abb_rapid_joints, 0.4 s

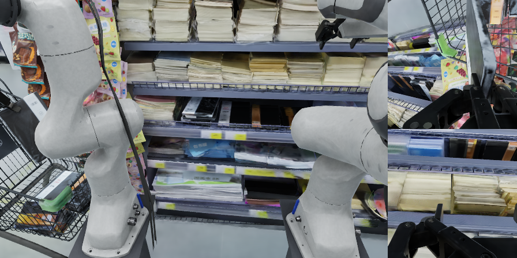R joints -5 -63 -7 -160 -4 128 -10, 352 -367 420, 51 -2 -86, 0 100 -2, 88. L joints 32 6 44 -117 -26 88 107, 211 687 271, 26 -56 -78, 45 79 -42, 12. Camera -527 -11 732, 81 10 -58, 9 -100 -5
T_ROB_R: MoveAbsJ [-5.0,-63.3,-6.8,-159.7,-3.5,127.5,-9.5], vmax, fine, tool0;
T_ROB_R: g_MoveTo 87.5;
T_ROB_L: MoveAbsJ [32.0,6.3,44.2,-116.9,-26.5,87.6,106.8], vmax, fine, tool0;
T_ROB_L: g_MoveTo 11.9;

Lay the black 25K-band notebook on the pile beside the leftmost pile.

T_ROB_R: g_MoveTo 87.6;
T_ROB_L: MoveAbsJ [32.2,5.0,43.6,-117.3,-26.4,87.9,107.0], vmax, fine, tool0;
T_ROB_L: g_MoveTo 0.3;
